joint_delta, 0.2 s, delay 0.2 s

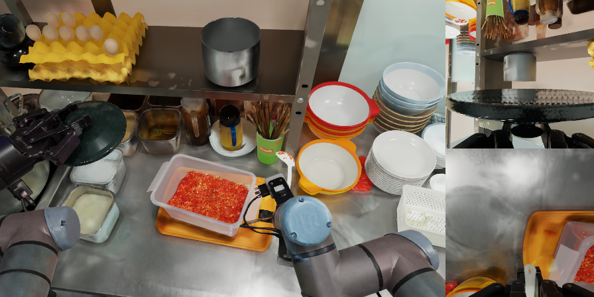R joints 108 -118 136 -131 -98 26, 323 -99 218, 42 -2 -91, 15 99 5, 14. L joints 102 -116 130 -188 -139 5, 381 313 537, 79 -61 -6, 61 79 0, 38. Camera -16 7 957, 60 6 -80, 4 -100 -5

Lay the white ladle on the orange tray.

R544710594217490544486 L500500500500500500462
